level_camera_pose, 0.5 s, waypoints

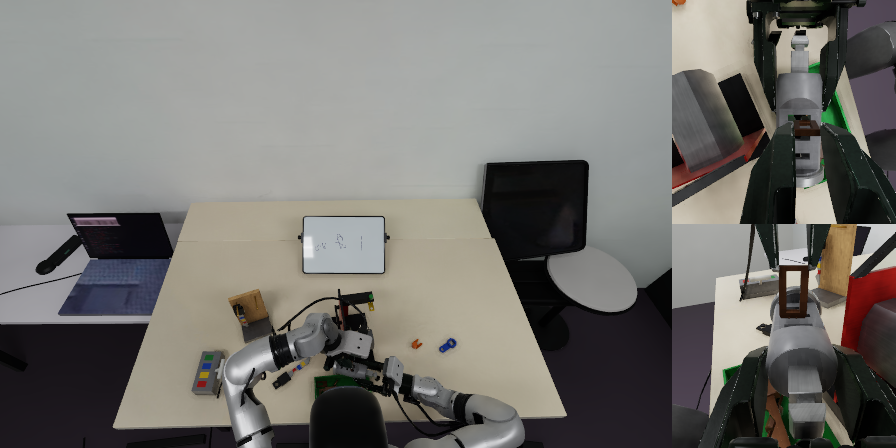R 43 892 287, -96 7 28, 28 3 96, 36. L 21 836 293, 43 89 -15, -27 -3 -96, 15. Camera 1009, -1 75 67, 100 2 0
R511723322404507528528503596036 L505709323543589485473497404015

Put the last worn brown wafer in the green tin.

R511722321404507527527502596000 L505708324544589486474498404000
